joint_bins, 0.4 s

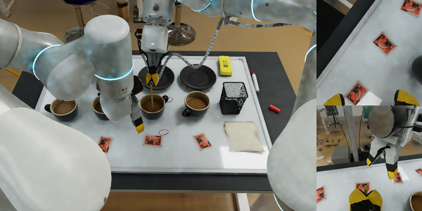R joints -117 29 -1 73 -32 -15 -41, 680 38 193, -76 12 -64, 18 98 -2, 4. L joints 127 65 17 125 78 45 99, 588 105 110, 0 0 -100, 86 51 0, 67. Camera 68 42 831, 64 -3 -77, -3 -100 1

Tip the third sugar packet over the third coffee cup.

127 131 135 128 128 122 132 0 128 128 128 128 128 128 128 128
